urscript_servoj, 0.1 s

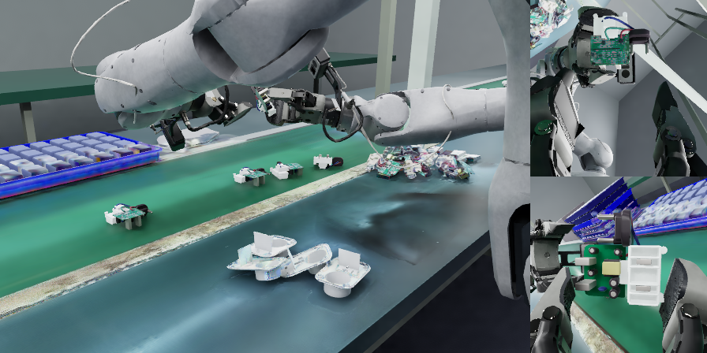R joints -71 -82 67 -74 -45 -29 -3, 530 -4 196, 73 66 16, 62 -55 -56, 76. L joints 34 -64 -40 -43 -57 22 -71, 528 98 218, 14 -98 -16, 65 -3 76, 62. Camera -154 734 355, 65 -69 -31, -73 -69 0
servoj([-1.2362, -1.4278, 1.1631, -1.2847, -0.7932, -0.5089, -0.0477]) # right
rq_move(94) # right
servoj([0.5898, -1.1104, -0.6972, -0.7444, -1.0017, 0.3822, -1.2439]) # left
rq_move(123) # left

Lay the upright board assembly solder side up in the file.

servoj([-1.2438, -1.4296, 1.1669, -1.2880, -0.7859, -0.5175, -0.0526]) # right
rq_move(134) # right
servoj([0.6040, -1.1190, -0.6970, -0.7482, -1.0066, 0.3837, -1.2339]) # left
rq_move(124) # left
